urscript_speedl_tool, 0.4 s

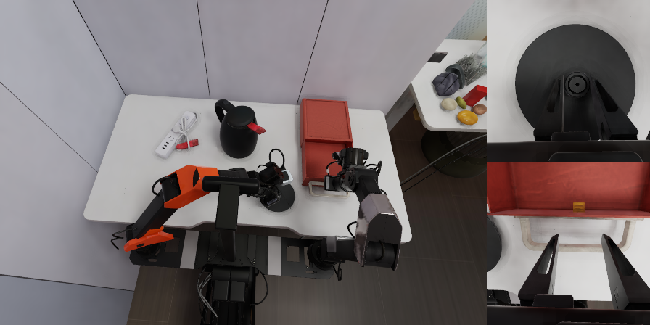R 339 876 378, 3 94 34, 100 0 -8, 44. L 143 929 368, 55 81 19, 32 0 -95, 28. Camera 961, 2 88 47, 100 -2 0

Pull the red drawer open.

speedl(in_tool([0.000, 0.000, 0.000, 0.00, 0.00, 0.00]), a=5) # right
rq_move(119) # right
speedl(in_tool([0.003, 0.002, -0.002, -0.01, 0.03, 0.00]), a=5) # left
rq_move(119) # left
